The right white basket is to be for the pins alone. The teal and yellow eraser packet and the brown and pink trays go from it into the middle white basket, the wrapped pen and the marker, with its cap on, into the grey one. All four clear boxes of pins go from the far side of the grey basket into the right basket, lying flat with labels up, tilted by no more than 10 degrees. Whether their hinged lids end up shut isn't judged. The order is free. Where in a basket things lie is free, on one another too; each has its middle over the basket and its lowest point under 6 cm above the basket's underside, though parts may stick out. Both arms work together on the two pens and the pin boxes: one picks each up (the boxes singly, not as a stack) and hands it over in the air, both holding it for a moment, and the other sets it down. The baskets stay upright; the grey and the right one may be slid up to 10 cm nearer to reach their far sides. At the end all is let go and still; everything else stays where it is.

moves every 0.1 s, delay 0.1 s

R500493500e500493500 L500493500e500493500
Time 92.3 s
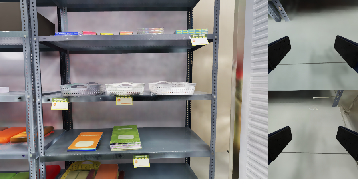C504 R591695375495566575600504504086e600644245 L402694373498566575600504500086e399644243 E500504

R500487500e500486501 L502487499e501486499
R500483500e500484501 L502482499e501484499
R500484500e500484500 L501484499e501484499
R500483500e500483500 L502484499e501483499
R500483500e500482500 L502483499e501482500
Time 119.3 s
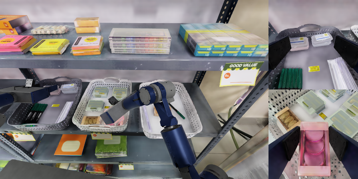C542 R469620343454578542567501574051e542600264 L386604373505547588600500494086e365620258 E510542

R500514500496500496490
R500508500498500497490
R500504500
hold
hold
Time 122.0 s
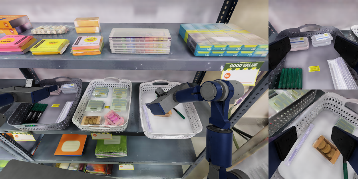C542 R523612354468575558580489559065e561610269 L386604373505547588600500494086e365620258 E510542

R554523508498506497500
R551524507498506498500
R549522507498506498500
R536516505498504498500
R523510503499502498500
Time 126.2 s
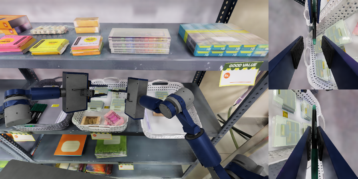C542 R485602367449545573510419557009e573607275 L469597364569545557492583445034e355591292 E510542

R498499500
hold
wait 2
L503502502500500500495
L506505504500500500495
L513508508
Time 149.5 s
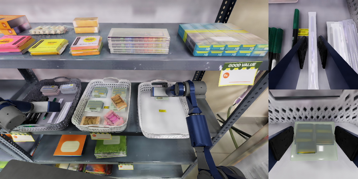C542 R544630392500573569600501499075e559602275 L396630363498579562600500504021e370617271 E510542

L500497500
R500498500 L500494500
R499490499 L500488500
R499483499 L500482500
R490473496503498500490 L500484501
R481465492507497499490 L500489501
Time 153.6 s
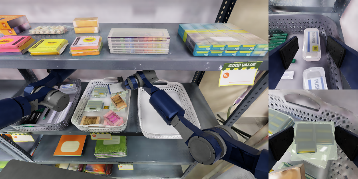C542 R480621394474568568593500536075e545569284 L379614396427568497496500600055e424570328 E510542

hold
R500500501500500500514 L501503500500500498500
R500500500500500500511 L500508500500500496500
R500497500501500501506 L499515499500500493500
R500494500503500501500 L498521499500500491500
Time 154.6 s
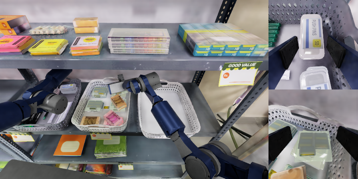C542 R480613394471558576593500536087e545581279 L379623395437578498496500600055e421575327 E510542

hold
hold
hold
R502496496503494495473 L500500500499501500460
R504493492507488490473 L500500500499500500460
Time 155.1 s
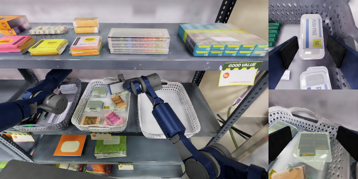C542 R481612394469557576592498538078e547584278 L379623395437578498496500600050e421575327 E510542

R508489484513478483490 L500498500500500500460
R512484478517468476500 L500497500500500501460
R513483476520466474500 L500490499500501505460
R515483476523467474500 L501482500500502509490
R514483476525468475500 L511479499502512510490
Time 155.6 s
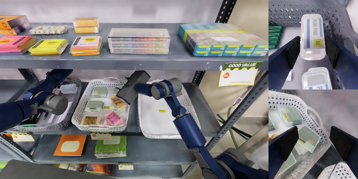C542 R485604384451548572552450569060e565599279 L378621395433574498497500600044e421577326 E510542

R514482477526469477500 L522476497504522510490
R511487484519478483500 L532484494506532508490
R506495495507493493500 L523495495504523504490
R504496496505494495500 L529496493505527504490
R502497496505494496500 L543487495507543506490
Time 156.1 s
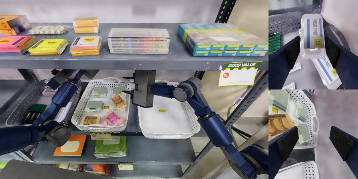C542 R490598375437542565505419558060e587601285 L391610394431563535541493591044e420601313 E510542

R502499500 L548489492507547506490
L548492492505546511490
L548495493503545515490
L548499492501544518490
L547500492501544521490
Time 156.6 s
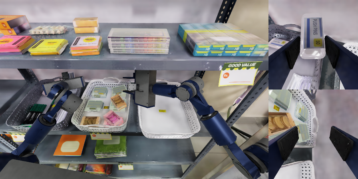C542 R491597375436542564502417556060e590600285 L418605391476548584597503526044e399618295 E510542

L547500493502544522490
L547501492501543522490
L547500492502543522490
L546499492504542522490
L548498491510539522490e469460514
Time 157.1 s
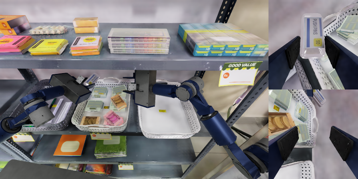C542 R491597375436542564502417555060e590600285 L445604387531547583574543448044e369605293 E510542

L549495492516537521490e483466515
L549495492519534520490
L548494493522532519490
L535495496516523513490
L521496498510514508490
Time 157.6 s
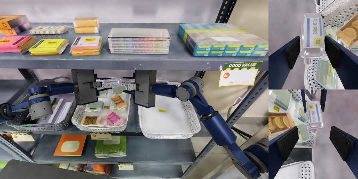C542 R491597375436542564502417555060e590600285 L472602382563542565508580440044e360588301 E510542

L510498501505507504490
L501500502
L499500502e502504499
L499501503e503505499
L499501502
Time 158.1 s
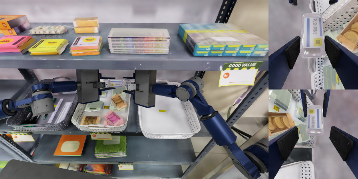C542 R491597375436542564502417555060e590600285 L476601381567542561498584445044e360585304 E510542

L499501502
hold
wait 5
R496501503
R493503506
R488506511
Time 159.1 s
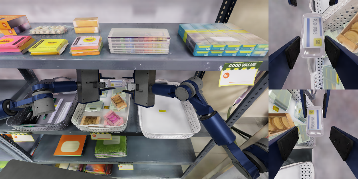C542 R490597376436541564502417555060e589600286 L476601382567542561498584445044e360585304 E510542

R484508515
R486506512
R490504508
R496501504
hold
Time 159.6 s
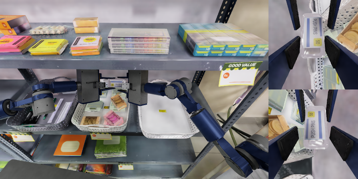C542 R483601381435542564502417556060e583597287 L476601382567542561498584445044e360586304 E510542

hold
hold
hold
R500500500499500500460
R500500500499500500460
R500500500500500500460
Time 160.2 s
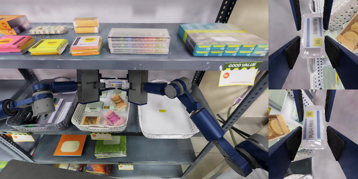C542 R483601381436542564502417556044e583597287 L476601381567542561498583445044e360586304 E510542

R500500500500501500460
R500500500500500500460
hold
hold
hold
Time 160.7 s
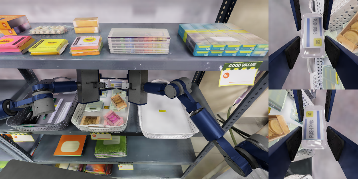C542 R483601381436542564502417556044e583597287 L476601382567542561498583445044e360586304 E510542

hold
L500499500500500500514
L500499500500500500513
L500500500500500500507
hold
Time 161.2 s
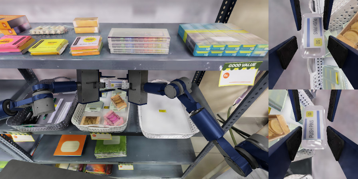C542 R483601381436542564501417556044e583597287 L476601382567542561498583445058e360585303 E510542

hold
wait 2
R503499500 L496497497
R506500500499501500490 L492495493
R524503498495508505490 L483495493497494497500
R540505496492514509490 L475495495493487493500
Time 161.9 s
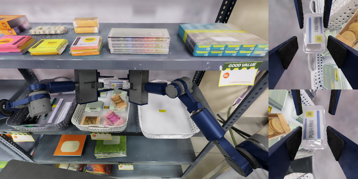C542 R486601381436542565505418557044e583598286 L473599380566542562500583444057e360586302 E510542

R553509494487524514490 L470502503487476487500
R561510492483533519490 L466507510482467481500
R563512491482535520490 L465509513481463478500
R562512491482536521490 L465509514480462478500
R559519491481537521490 L466507514487461477500
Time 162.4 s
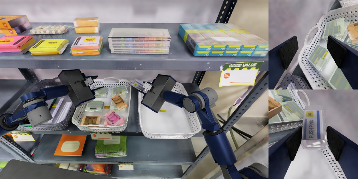C542 R517605378463547580560447560044e581612273 L455602383539545580558555440057e370604295 E510542

R556525491480538521490 L467504514495459477500
R552529491480537521490 L467504513501458477500
R548530491480537521490 L468503512505457477500
R534522494485527515490 L468503511505456477500e575517488
R521514496491516509490 L468502512505456478500e574503498
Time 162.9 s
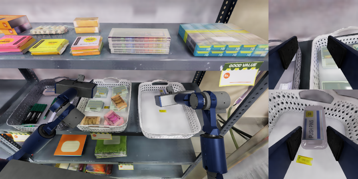C542 R546620374496569572599494512044e564612265 L435604391488540591599514507057e403621291 E510542

R510506498496508504490 L469502512505457478500
R502501499 L468502511506457478500
L469502511505456478500
L470502511505456479500
L473506510501458484500
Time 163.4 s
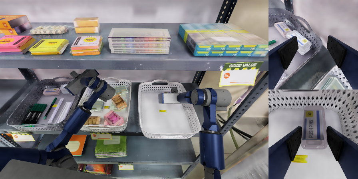C542 R550622373500573568600500501044e561610266 L417607397437548561555472578057e435611300 E510542

L475511509496459488500
L483508506495470493500
L490505504495481497500
L495501503497491500500
L499497501
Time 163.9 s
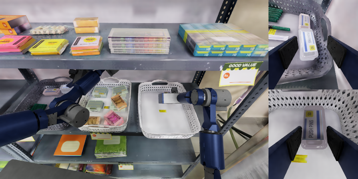C542 R550622373500573568600500500044e561610266 L407613400422561517500472596057e444578320 E510542

hold
hold
hold
R501503502 L500503499499500498500
R501506503 L499506499498500497500
R500512504 L499511498496501494500
